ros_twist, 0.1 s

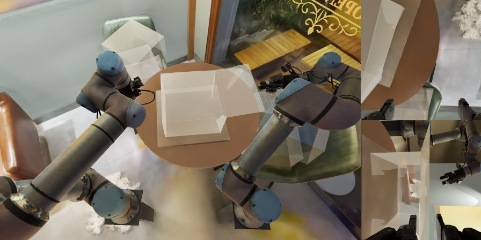R 578 -389 236, -11 99 -10, -1 10 99, 30. L 454 275 320, 34 10 -93, -48 87 -8, 88. Camera -84 6 1015, 50 3 -87, 3 -100 -2

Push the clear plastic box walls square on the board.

right_twist: {linear: {x: -0.008, y: 0.081, z: 0.094}, angular: {x: -0.62, y: -0.07, z: 0.00}}
right_gripper: {position: 0.030}
left_twist: {linear: {x: 0.070, y: -0.096, z: -0.140}, angular: {x: -0.20, y: 0.19, z: 1.04}}
left_gripper: {position: 0.088}
